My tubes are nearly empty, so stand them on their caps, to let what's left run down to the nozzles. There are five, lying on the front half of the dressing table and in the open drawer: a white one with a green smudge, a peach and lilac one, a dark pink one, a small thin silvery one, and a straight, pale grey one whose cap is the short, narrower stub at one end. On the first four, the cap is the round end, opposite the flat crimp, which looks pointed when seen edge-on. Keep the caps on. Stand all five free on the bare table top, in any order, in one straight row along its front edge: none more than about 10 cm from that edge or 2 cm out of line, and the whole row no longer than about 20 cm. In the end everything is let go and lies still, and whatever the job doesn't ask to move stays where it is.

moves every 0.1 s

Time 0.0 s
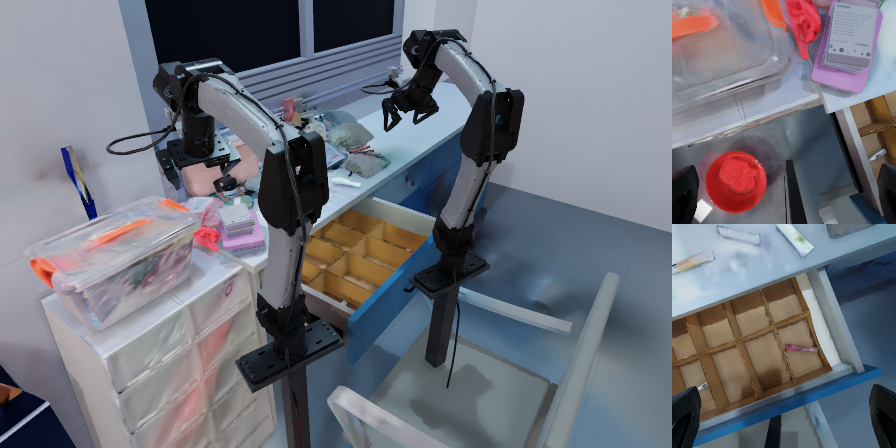C532 R544599529473587540584501555098 L430600453476589538582498557098

R491510508502496501500
R482519515503492502500
R483519514503491502500
R477518518505487504489
R472518522507484505489
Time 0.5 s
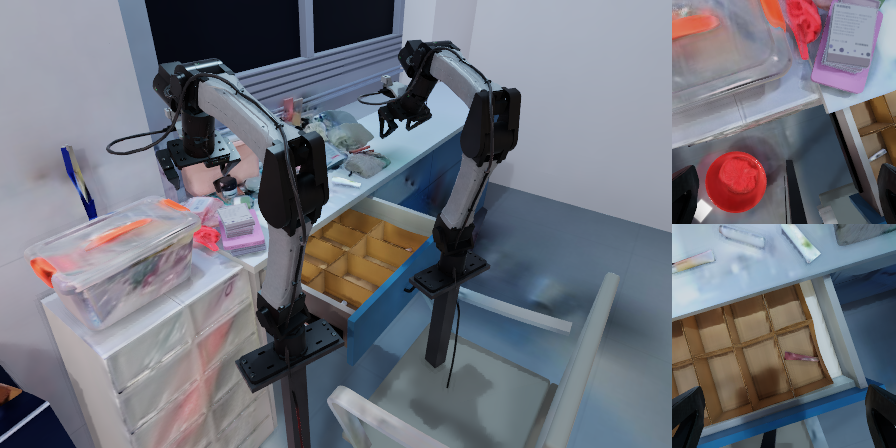C532 R541606533469586540580500560091 L430600453476589538582498557098

R470521523507483505494
R467524524507480506492
R465523526509478507492
R469517521508480506500
R469517522509479506493
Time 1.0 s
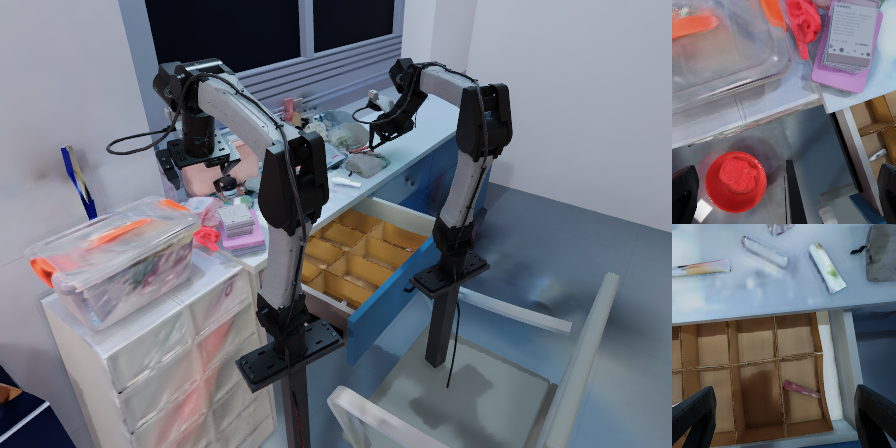C532 R532617542458583538566499575079 L430600453476589538582498557098

R467517523510477507493
R473515517508480506500
R472519518507479507493
R470519519508477507493
R475515514507481506500
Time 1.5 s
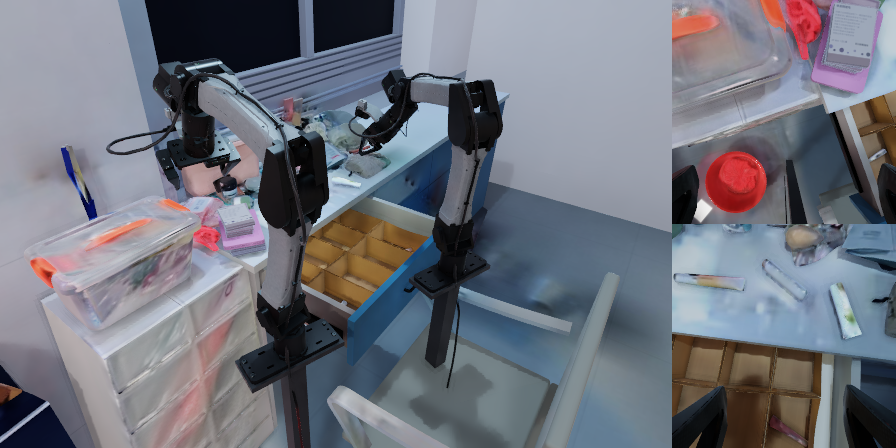C532 R522625550446577533547495588068 L430600453476589538582498557098

R475519515507479506493
R473519515508477507493
R477514512506481507500
R477518514506480507493
R475517516508479508493
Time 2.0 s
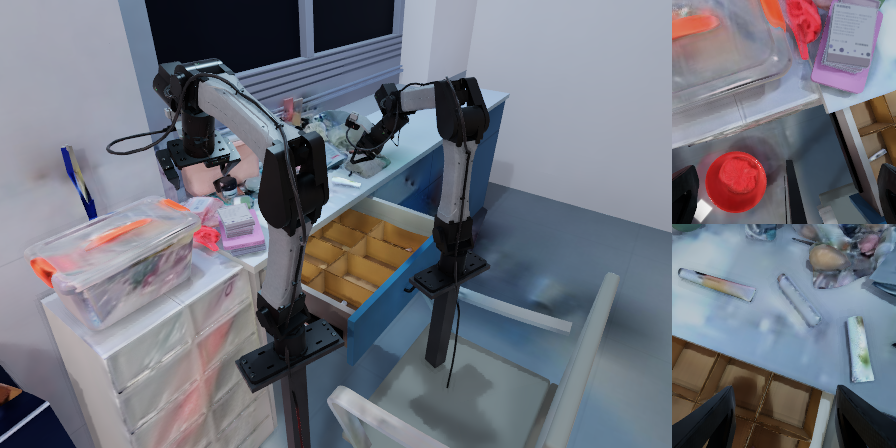C532 R515634555436573525527491596057 L430600453476589538582498557098

R479511514507482507500
R477513516508481507493
R474511518509479508493
R477507516508482508500
R476514515507481508492
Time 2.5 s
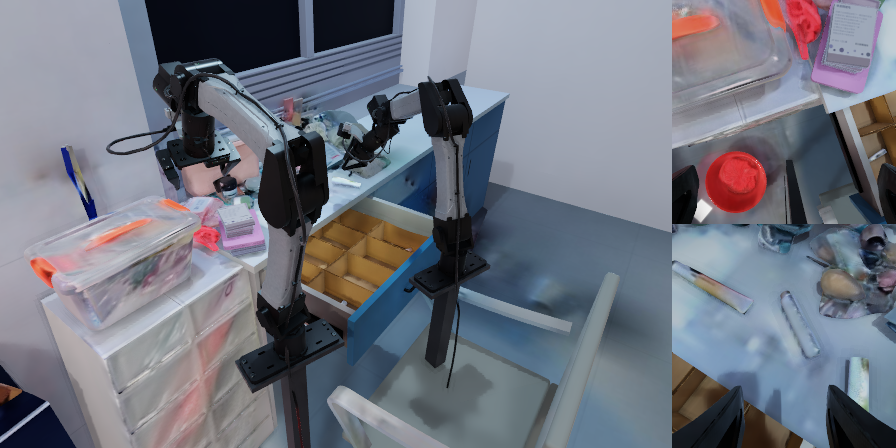C532 R507643562429568516508485599047 L430600453476589538582498557098

R474517513507479508492
R476513513506481507500
R474518512506481507500
R475519509505481507500
R474520509504481507500
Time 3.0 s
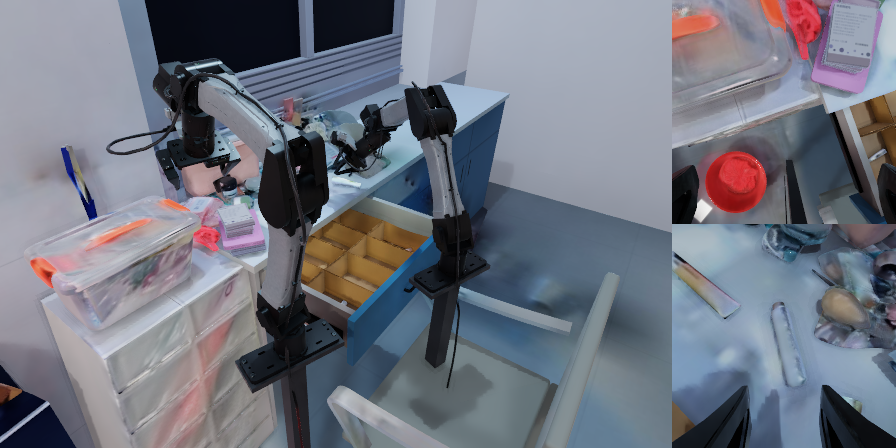C532 R500651571423564508490476597041 L430600453476589538582498557098

R479516502502485506500
R482514496500487505500
R484511494499489505500
R484510496499490505500
R486512495498491504500
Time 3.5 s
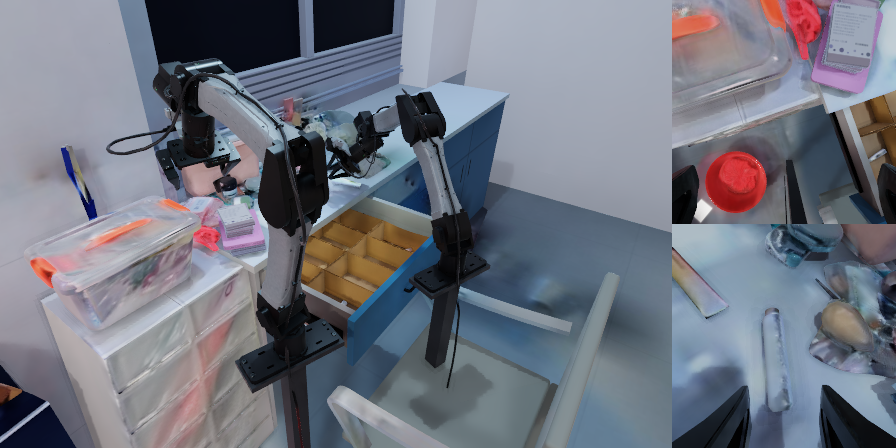C532 R495657574421561502480470593041 L430600453476589538582498557098

R488512493497492503500
R488510493497493503500
R489509493496494503500
R489510493496494503500
R490510493496494503500
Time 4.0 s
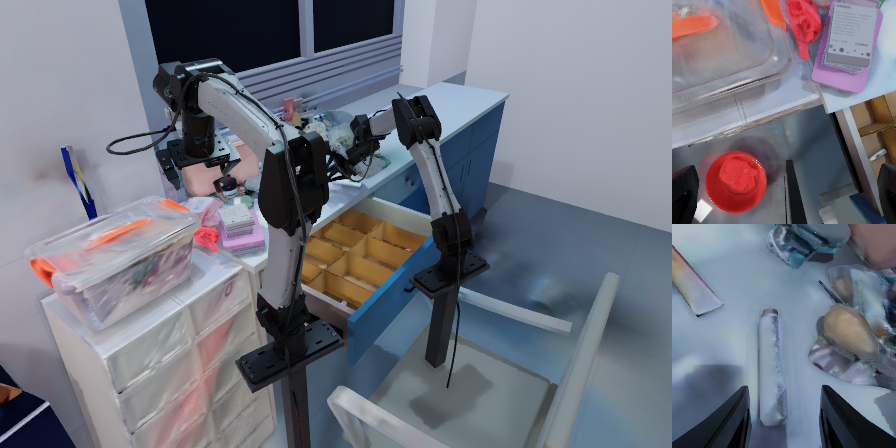C532 R492660576420560500476468592041 L430600453476589538582498557098

R492509492495494503500
R493506491495495502500
R494504490495496502500
R495503489495496502500
R495504489495497502500
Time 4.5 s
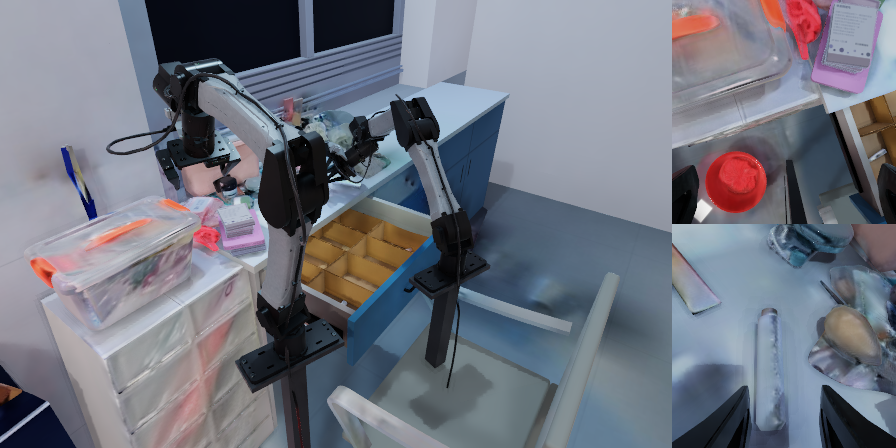C532 R492661576420560499474468591041 L430600453476589538582498557098

R495504489494497502500
R496504491495497502500
R497504493496498501500
R499502497
hold
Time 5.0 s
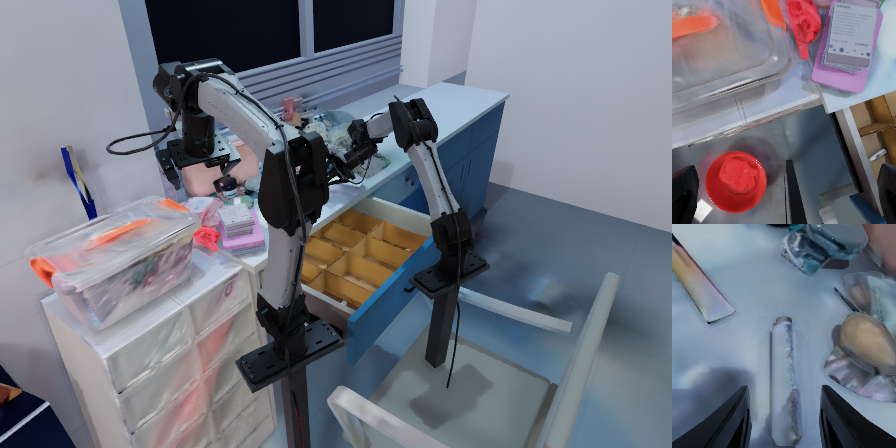C532 R490662573419559494472472592041 L430600453476589538582498557098

R500498501
hold
hold
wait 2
R494513502501499500500
R488527504502498501500
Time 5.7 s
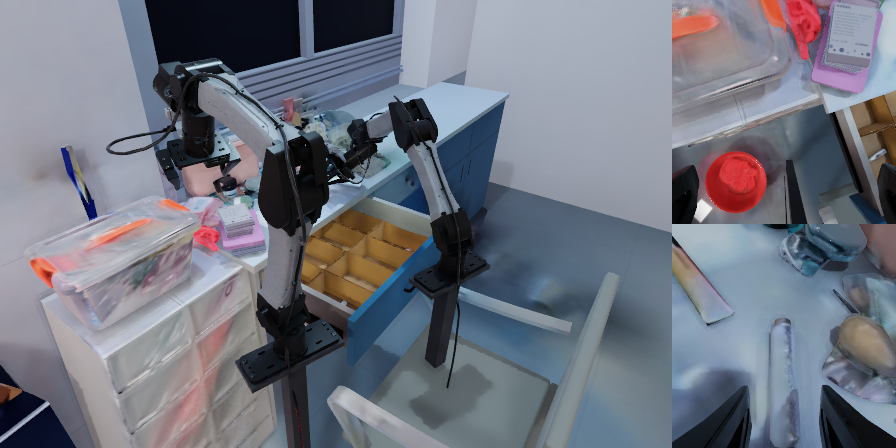C532 R490663574419558494472471592041 L430600453476589538582498557098

R489526503
R489526503
R489518504
R489514506503500501500
R489514506
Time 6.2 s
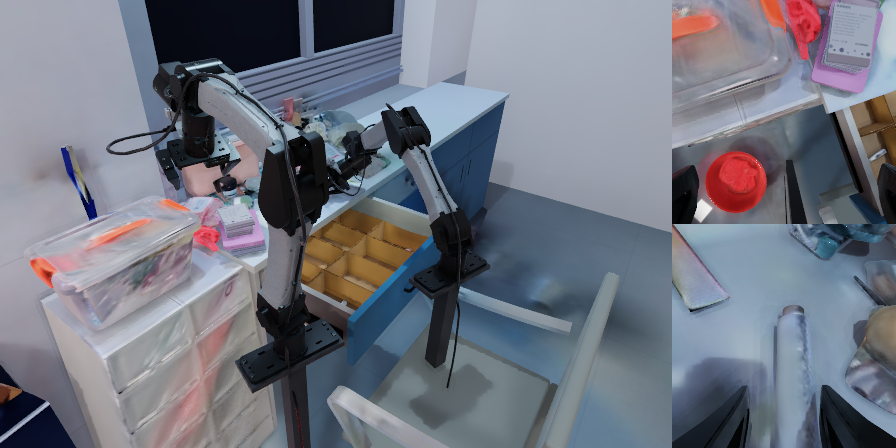C532 R486672574419558492470471591041 L430600453476589538582498557098

R493509505
R496509504
R499509502
R500509502
R501509501
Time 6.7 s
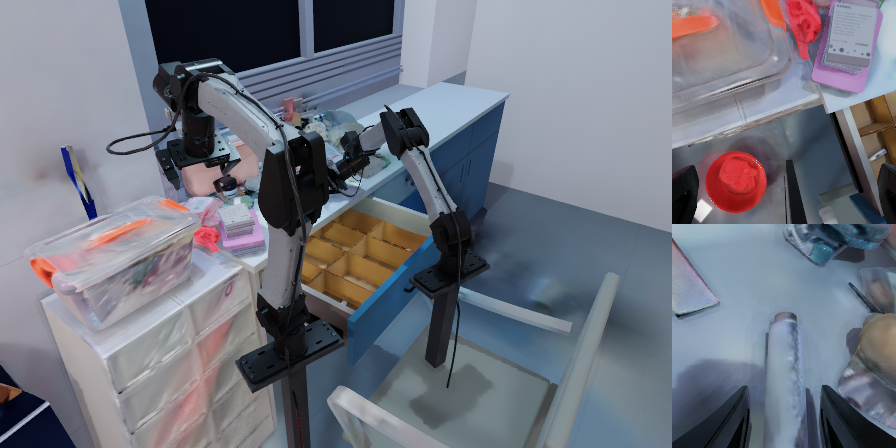C532 R484672575418556492470469590041 L430600453476589538582498557098

R501509501
R501509501500502498473
R501509501500502498473
R502507500500501498485
R502506499499501498492
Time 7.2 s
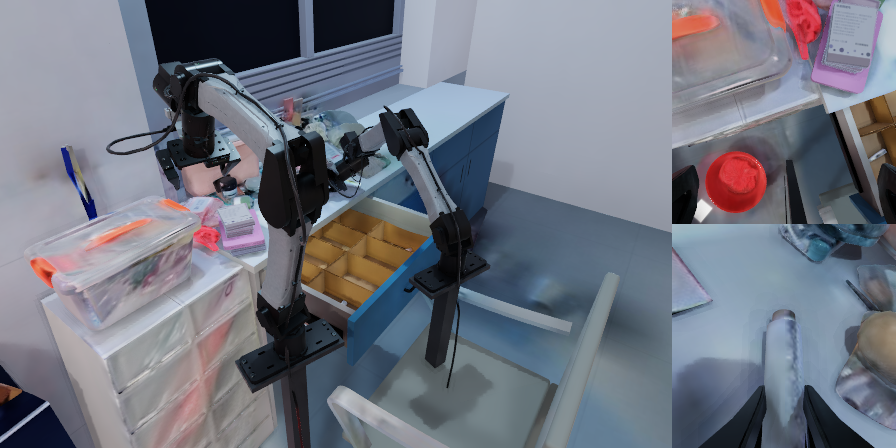C532 R484673576418556493471468590022 L430600453476589538582498557098

R503506498499501498492
R503506498499501498492
R506499497
R510492496
R517479494499501497490
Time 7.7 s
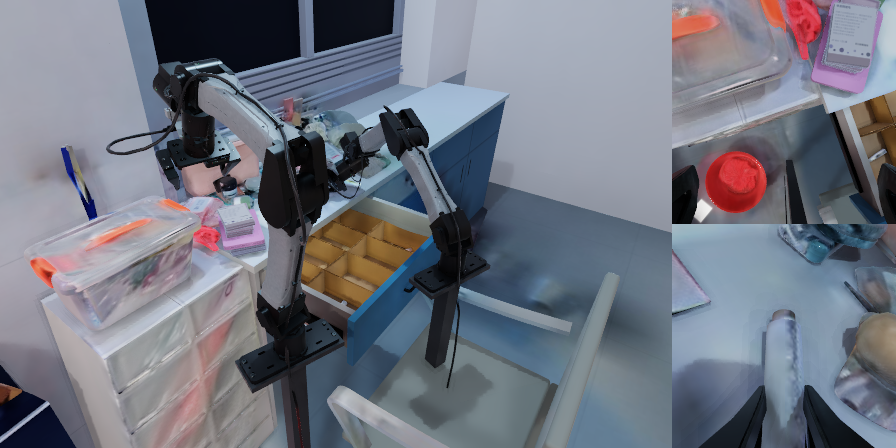C532 R484673575417556494471467590022 L430600453476589538582498557098

R523466494499501497490
R520467494
R515467499
R509469502503499502490
R505468503504499503490
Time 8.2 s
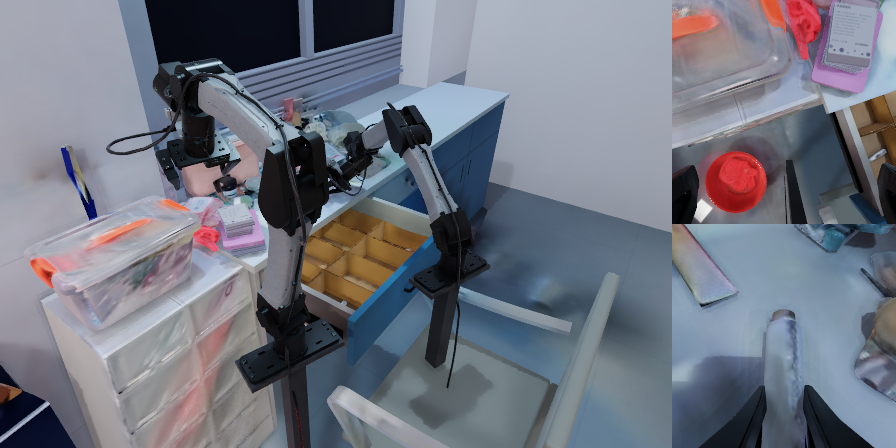C532 R488673573420560491470473592022 L430600453476589538582498557098

R503468504504499504490
R503468504504499504490
R502469505505499504490
R500474505505499504490
R497482503503499504490
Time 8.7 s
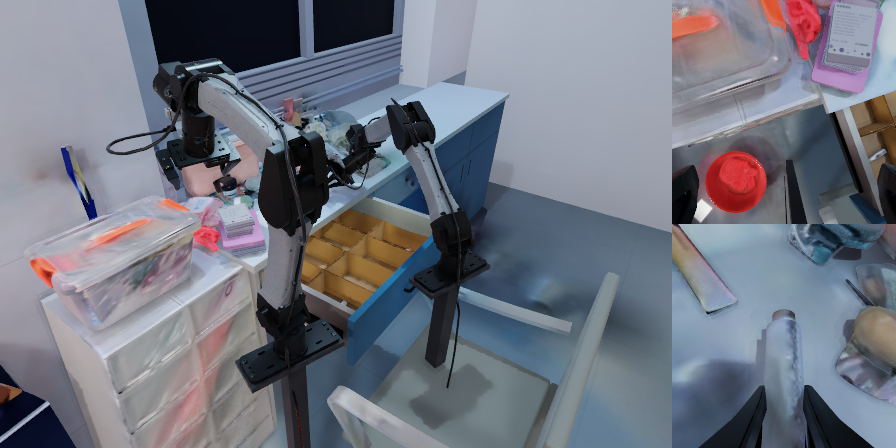C532 R490667573420560493470471591022 L430600453476589538582498557098

R496492501501499503490
R497498500
R497500500
R498501500
R498502500
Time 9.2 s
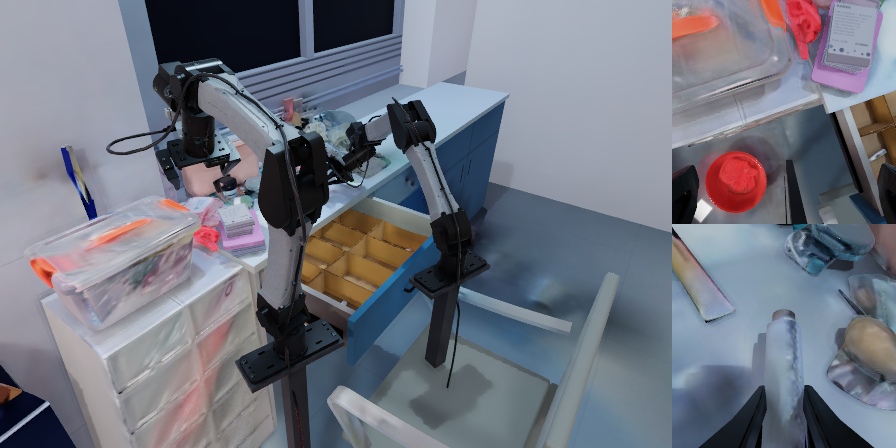C532 R489664573419558493470470591022 L430600453476589538582498557098

R499503500
R499503501
R499503501
R500504500
R500505499
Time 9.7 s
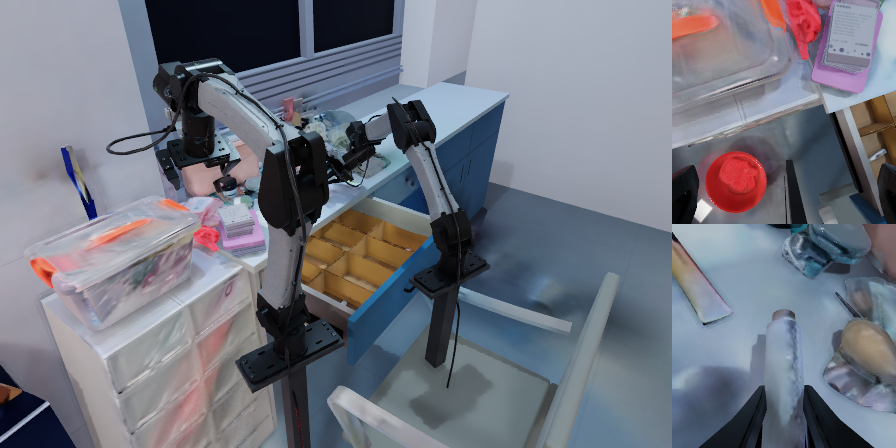C532 R489663574419558493470469590022 L430600453476589538582498557098

R500506499
R500506499
R501500498501500495490
R502495497503500490490
R505492496505500483490
R506488496508499478490
R507487493510499474490
R510486491511499472490
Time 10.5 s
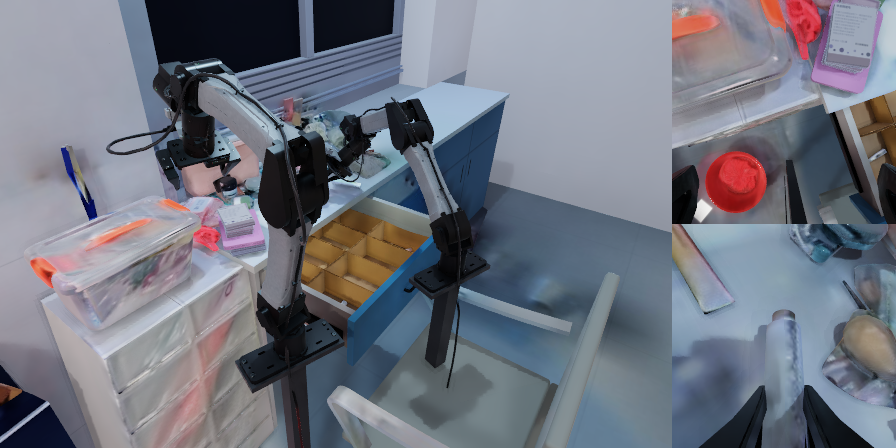C532 R489662573430571496463469588022 L430600453476589538582498557098

R514486490512499471490
R517483492513499471490
R518481494514499471490
R518480495514499471490
R519481494514500471490
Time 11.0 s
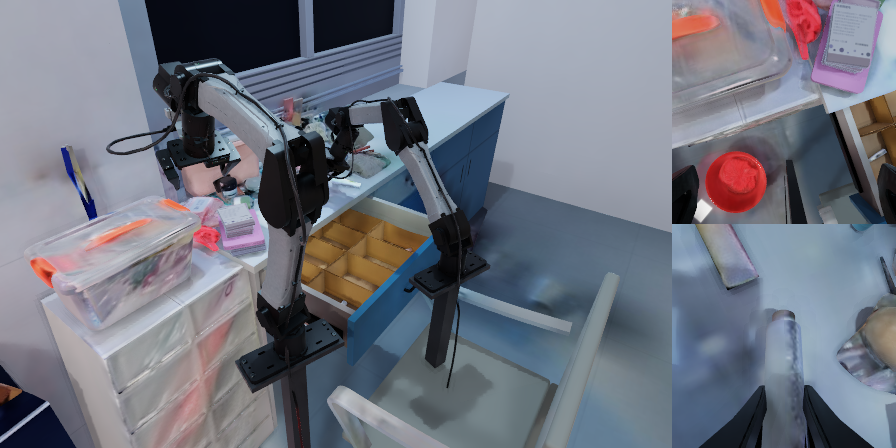C532 R490661571452588502452472583022 L430600453476589538582498557098

R520482493514500470490
R522484493513500470490
R523482494514500470490
R524484495514500470490
R525488494513500469490
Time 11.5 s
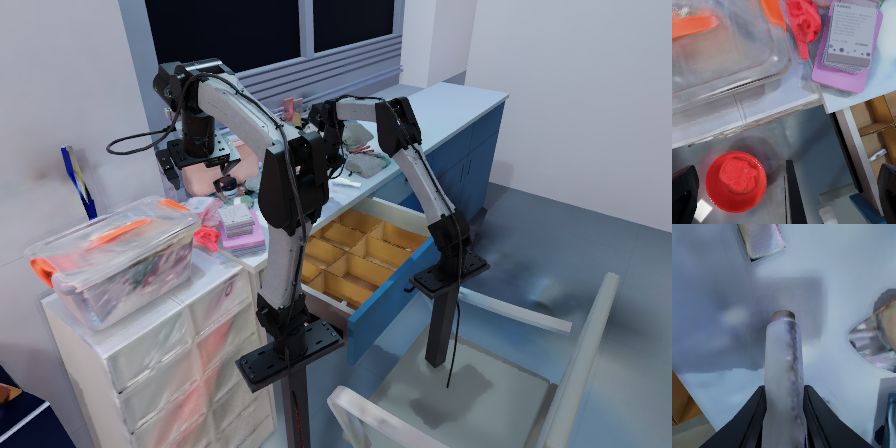C532 R492657567483597516441477577022 L430600453476589538582498557098

R525490493513500469490
R525492493513500469490
R527499492512500467490
R527501493512501467490
R527503494512501467490
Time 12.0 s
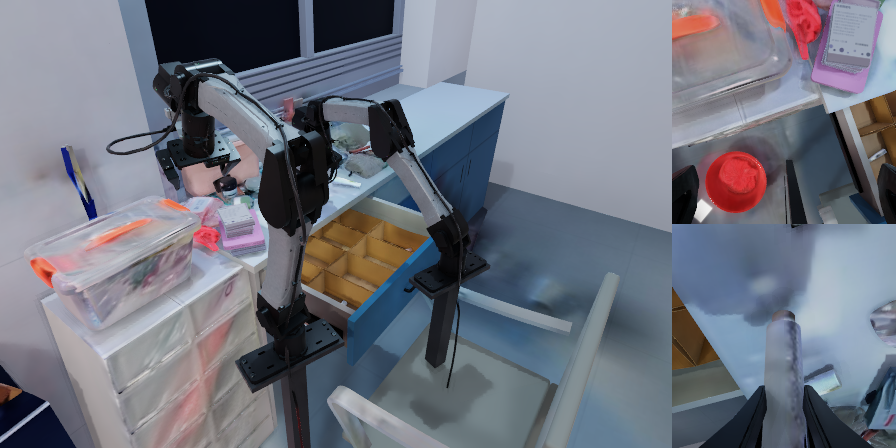C532 R495654563511595529433485572022 L430600453476589538582498557098

R527505494512501467490
R526506495512501469490
R524506497512501471490
R521506500510501477490
R519506502507501483490
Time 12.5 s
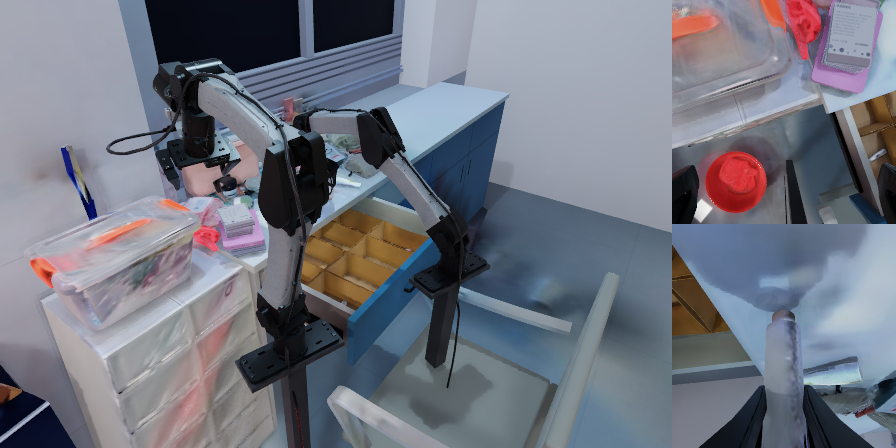C532 R498659561533587538430496571022 L430600453476589538582498557098

R517505503506501487490
R516504502504501489490
R514506502504501490490
R512507502504500491490
R512509502503500491490
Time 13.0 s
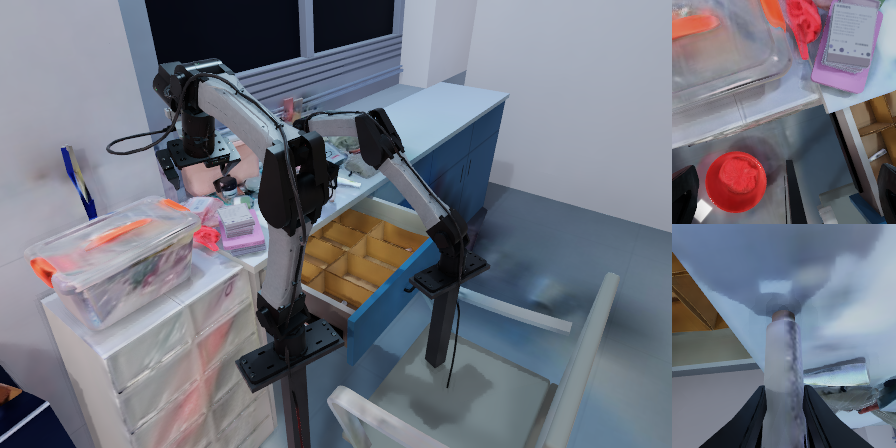C532 R499660561536585539430497572022 L430600453476589538582498557098

R512508502503500492490
R511504502503500492490
R511504501503500492490
R510504500502500493490
R510504500502500493490
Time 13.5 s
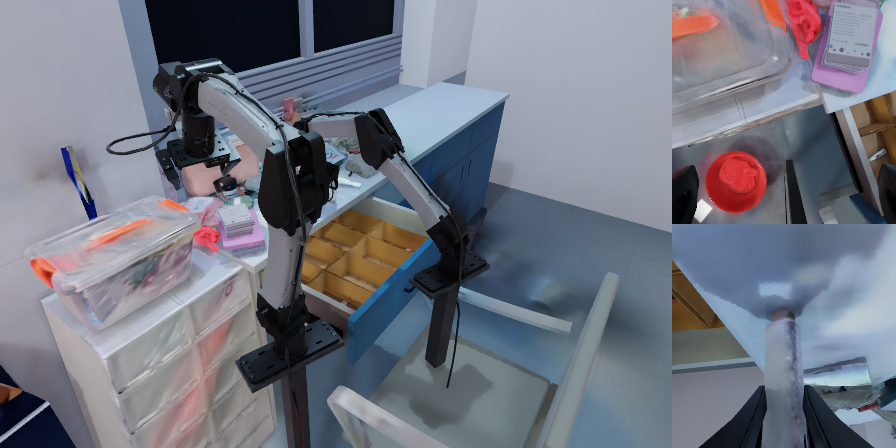C532 R500661562537583540430497571022 L430600453476589538582498557098

R510504499501500493490
R509504499500500494490
R508504498499500495490
R506504497499500496490
R505504497499500497490
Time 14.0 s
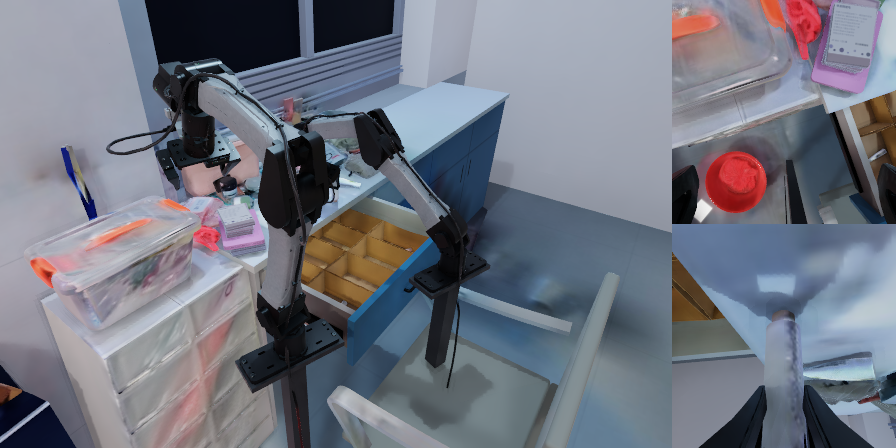C532 R501661562541581543430498571022 L430600453476589538582498557098

R503504497
R502504497
R501503497
R501503497
R501503497
R501503497
R501502497
R501502497
R501503497
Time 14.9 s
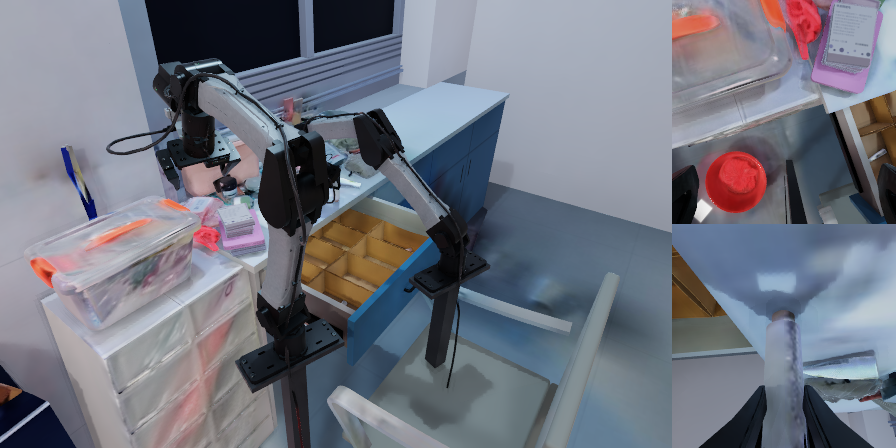C532 R502661562542580543430499571022 L430600453476589538582498557098

R501502498
R500502498
R500502498
R500502499
R500502499
R500502499
R499502499
R499502499
R499502499
R500502499
hold
R500501500
R500500500499500500514
R500498499499500500508
R499497500499500501513
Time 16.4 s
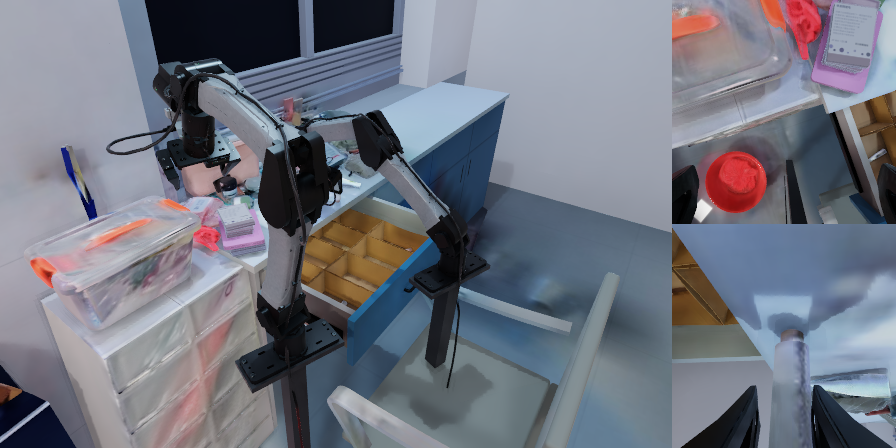C532 R503664560543582538430503571032 L430600453476589538582498557098

R497489506504500502505
R495482511507500503500
R494481512509499503500
R494480513509499503500
R494480513509499503500
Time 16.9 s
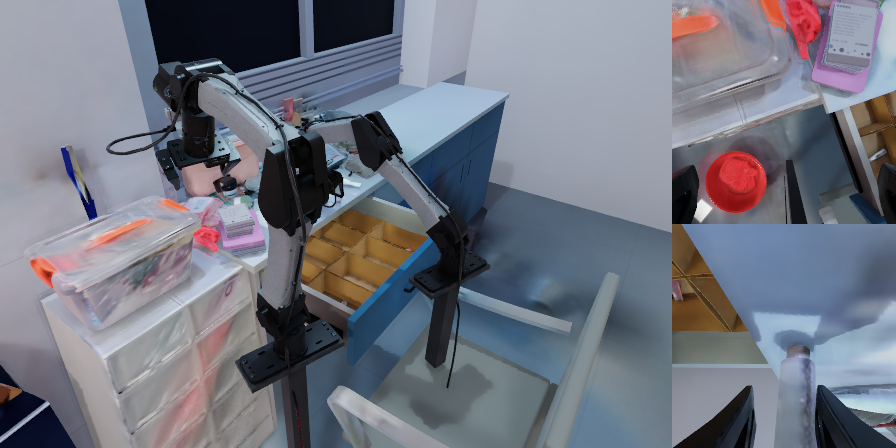C532 R503666558544583534430507571036 L430600453476589538582498557098

R486478506509500503500
R478476497509500503500
R483464484507500502500
R492459469504499500500
R518456463
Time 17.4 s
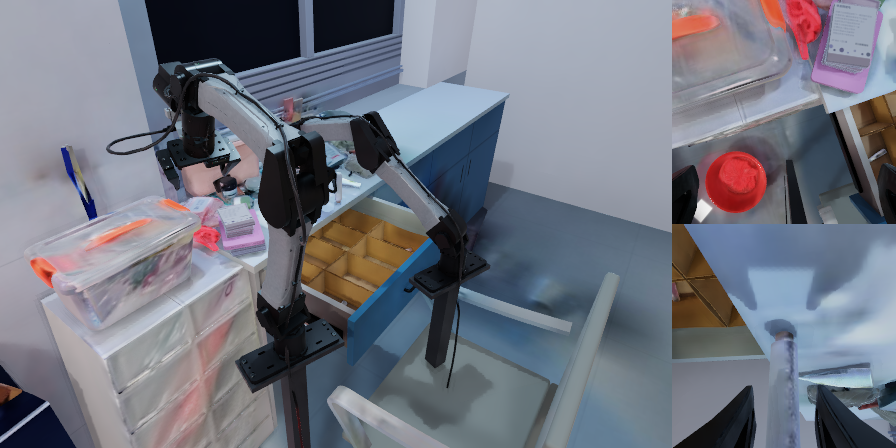C532 R498660555542582539429502571036 L430600453476589538582498557098

R538445466
R547449476504502502500
R544461488506502505500
R542479495505502504500
R528491501505501503500
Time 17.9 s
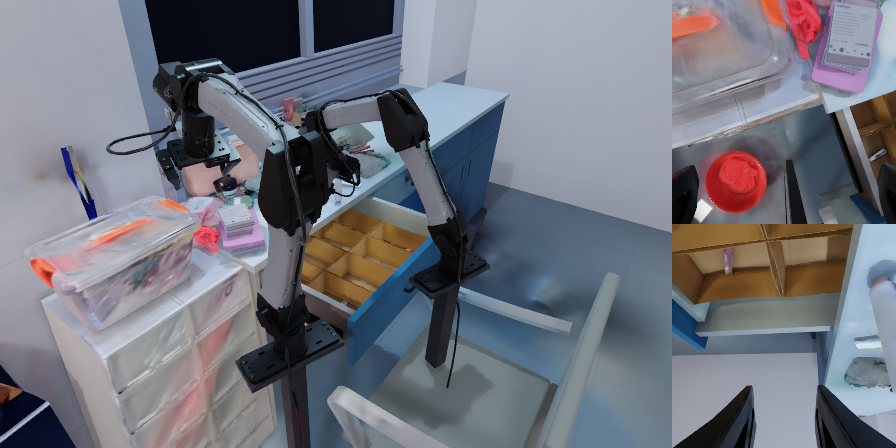C532 R515647542544581537430505572036 L430600453476589538582498557098

R524495504507504505500
R524496504510508508500
R528496503512514511500
R525494505514519513500
R518494507516522515500
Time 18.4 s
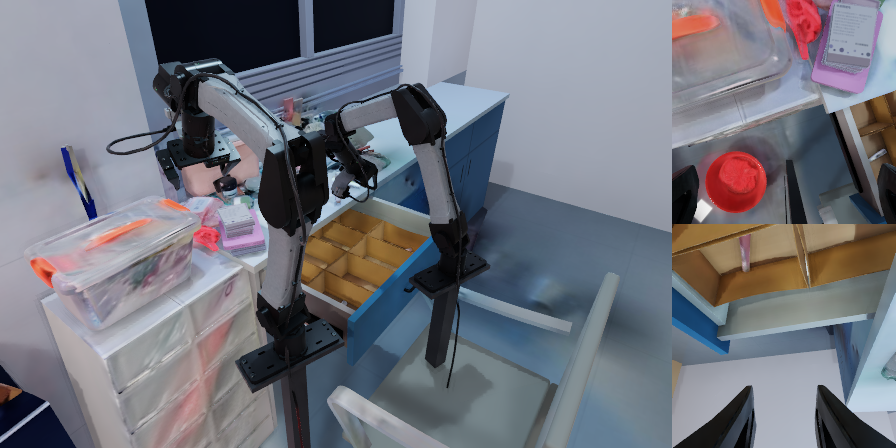C532 R529650540546582535441498581036 L430600453476589538582498557098

R515497506516524515500
R515499504515525514500
R515499504515525514500
R514499504515525515500
R513499504516526515500
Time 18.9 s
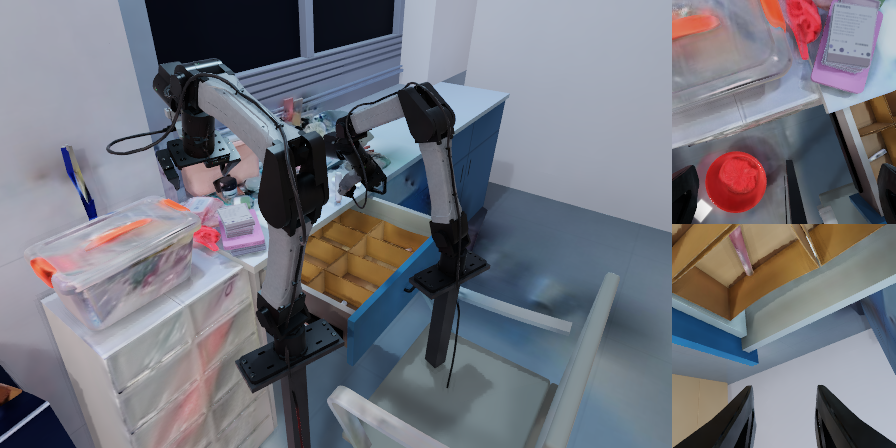C532 R537652540547582533467482593036 L430600453476589538582498557098

R512499504516526515500
R511500504516526515500
R511501504516526515500
R510501504516526514500
R510501505516526514500
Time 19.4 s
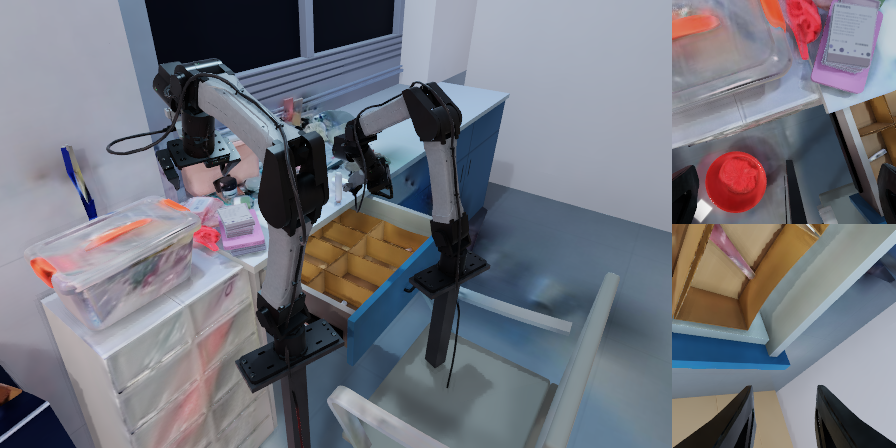C532 R543656539548583530499467594036 L430600453476589538582498557098

R509501505516526514500
R510501505516526514500
R509501505516527514500
R508501506517527513500
R508502506517527513500
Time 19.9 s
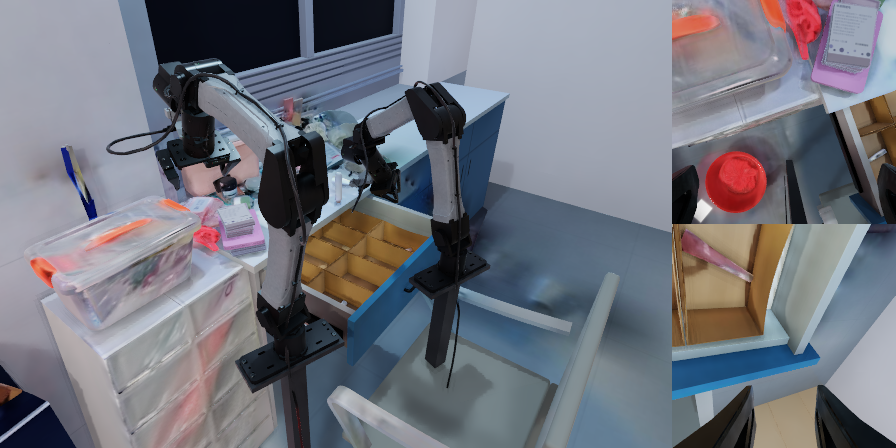C532 R548659539549584526531456584036 L430600453476589538582498557098

R508502506517527513500
R508502506517527512500
R508502507517527512500
R507503507517526512500
R508504507517527512500
